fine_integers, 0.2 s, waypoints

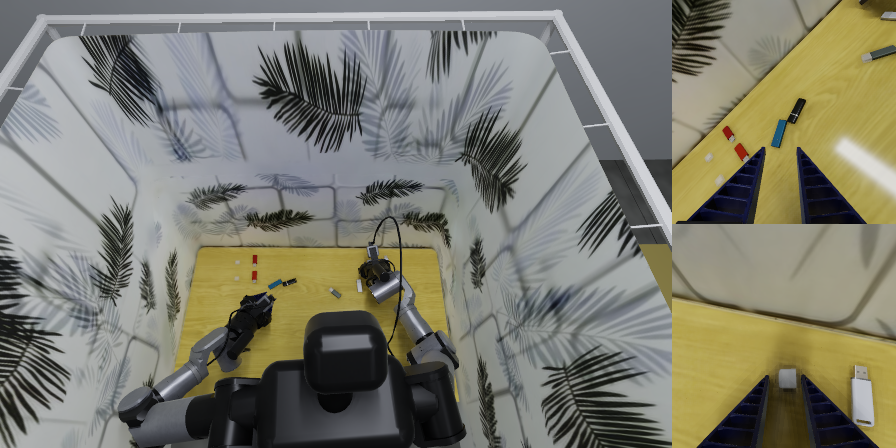R 558 -182 14, 71 12 -69, 17 -99 0, 33. L 401 212 119, 75 -41 -52, -64 -65 -42, 33. Camera -82 0 1422, 51 -4 -86, -7 -100 0
55819,-18223,1392,-28168,-2412,-12097,3303,40065,21155,11878,-23960,13195,-15357,3325

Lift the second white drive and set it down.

54574,-17716,4186,-28202,-2165,-12260,3428,40068,21155,11881,-23944,13197,-15359,3454
